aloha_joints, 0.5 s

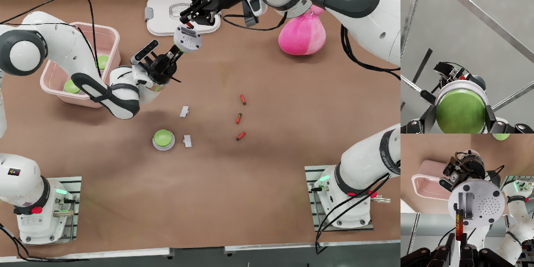R joints 22 -15 20 -121 62 131 98, 366 -7 493, -1 81 -58, -100 -1 0, 9. L joints -11 43 -32 -123 -124 58 139, 343 5 412, 1 -50 87, -80 52 31, 66. Camera -272 -23 1195, 39 -1 -92, -5 -100 -1
[-0.196, 0.746, -0.564, -2.154, -2.169, 1.014, 2.433, 0.78, 0.384, -0.263, 0.342, -2.110, 1.088, 2.290, 1.714, 0.11]

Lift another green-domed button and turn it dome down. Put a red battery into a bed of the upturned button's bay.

[-0.196, 0.746, -0.564, -2.154, -2.169, 1.014, 2.433, 0.31, 0.387, -0.265, 0.341, -2.127, 1.099, 2.295, 1.692, 0.00]
